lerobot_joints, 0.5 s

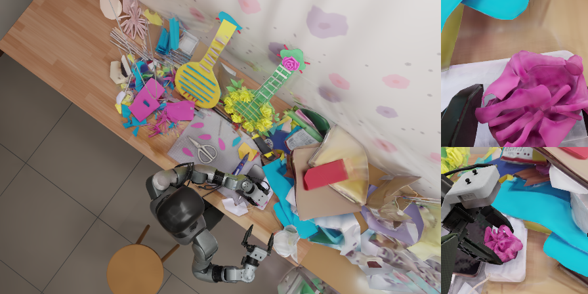R joints 19 -20 -63 -37 35 38 70, 175 -274 185, 88 40 -26, 40 -91 -6, 82. L joints -70 -10 -47 37 -14 43 -30, 264 -201 47, 9 -73 -67, -99 -12 1, 58. Camera 219 21 1373, 5 6 -100, 74 -67 0
{"right_j1.pos": 18.8, "right_j2.pos": -19.9, "right_j3.pos": -63.3, "right_j4.pos": -36.6, "right_j5.pos": 35.1, "right_j6.pos": 37.9, "right_j7.pos": 70.2, "right_grip.pos": 100, "left_j1.pos": -69.5, "left_j2.pos": -10.1, "left_j3.pos": -47.4, "left_j4.pos": 37.3, "left_j5.pos": -14.3, "left_j6.pos": 43.5, "left_j7.pos": -30.0, "left_grip.pos": 71}

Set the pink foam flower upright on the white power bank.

{"right_j1.pos": 18.8, "right_j2.pos": -19.9, "right_j3.pos": -63.3, "right_j4.pos": -36.6, "right_j5.pos": 35.1, "right_j6.pos": 37.9, "right_j7.pos": 70.2, "right_grip.pos": 100, "left_j1.pos": -69.1, "left_j2.pos": -10.1, "left_j3.pos": -47.5, "left_j4.pos": 37.5, "left_j5.pos": -14.2, "left_j6.pos": 43.3, "left_j7.pos": -30.0, "left_grip.pos": 98}
